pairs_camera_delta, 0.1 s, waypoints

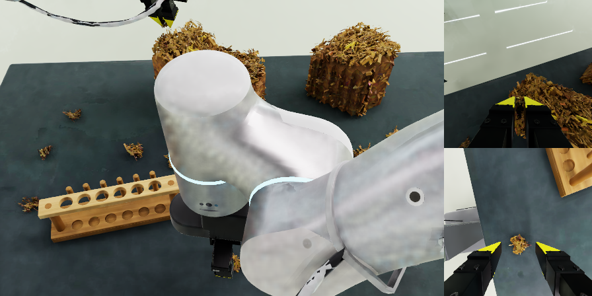R 12 172 713, 1 65 76, 15 -75 64, 54. L -115 -260 891, 15 35 92, 94 23 -24, 10. Camera 692, -3 -66 -75

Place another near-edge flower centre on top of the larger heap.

R: position x=+5 y=+18 z=+20 rotation rx=-0.5 ry=+0.8 rz=-0.3 grip=-40 | L: position x=+2 y=+17 z=+16 rotation rx=-0.3 ry=-0.2 rz=+0.1 grip=+21
